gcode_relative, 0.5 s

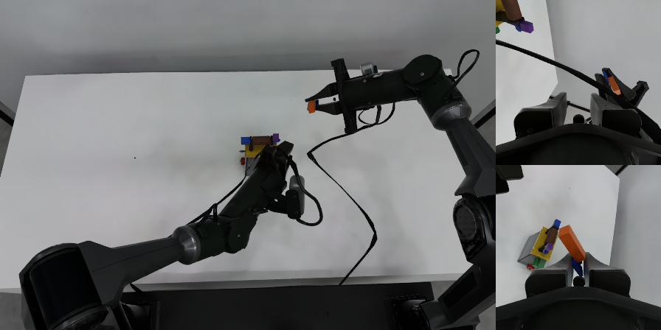R 424 -92 306, 19 75 -63, 82 23 53, 10. L 314 -29 295, 80 -52 -30, 36 2 93, 27. Camera 20 38 954, 38 2 -93, -1 -100 -2

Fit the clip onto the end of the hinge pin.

T1 G91 G1 X-24.8 Y-12.5 Z-48.1 A-11.5 B4.5 C0.8 S0.0
T2 G91 G1 X-28.2 Y-3.9 Z-52.5 A10.0 B-2.9 C-8.5 S27.1
